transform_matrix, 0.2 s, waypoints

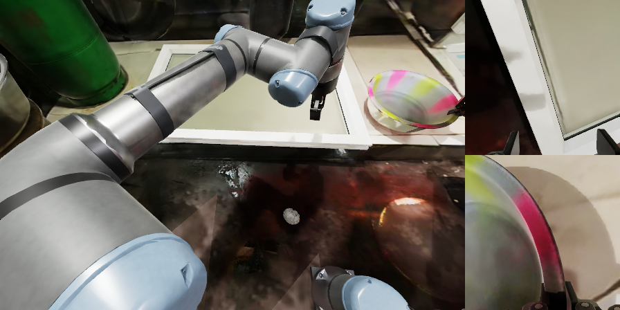R 609 -774 192, 37 12 -92, -48 -83 -30, 17. L 510 -222 304, 18 -29 -94, 93 -25 26, 70. Camera 74 0 754, 49 7 -87, 7 -100 -4
right matrix: 0.799 -0.476 0.367 0.609 -0.548 -0.828 0.118 -0.774 0.248 -0.295 -0.923 0.192; gripper: 0.017
left matrix: 0.310 0.933 0.182 0.510 0.922 -0.249 -0.295 -0.222 -0.230 0.259 -0.938 0.304; gripper: 0.070

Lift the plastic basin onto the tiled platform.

right matrix: 0.799 -0.476 0.367 0.609 -0.548 -0.828 0.118 -0.774 0.248 -0.296 -0.923 0.192; gripper: 0.000
left matrix: -0.077 0.989 0.126 0.462 0.977 0.100 -0.188 -0.121 -0.199 0.109 -0.974 0.320
